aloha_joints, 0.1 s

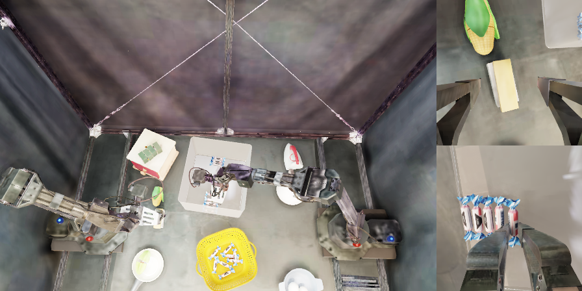R joints -20 33 -4 15 49 -20, 142 37 28, -10 27 -96, 98 -12 -14, 9. L joints -14 -32 65 38 49 -117, 44 263 86, 36 -32 -87, -21 -94 26, 62. Camera -220 12 1243, 43 1 -90, 2 -100 0
[-0.236, -0.553, 1.140, 0.660, 0.863, -2.034, 0.99, -0.345, 0.576, -0.074, 0.253, 0.847, -0.353, 0.15]

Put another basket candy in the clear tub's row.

[-0.236, -0.553, 1.140, 0.660, 0.863, -2.034, 0.99, -0.344, 0.576, -0.075, 0.266, 0.844, -0.360, 0.00]
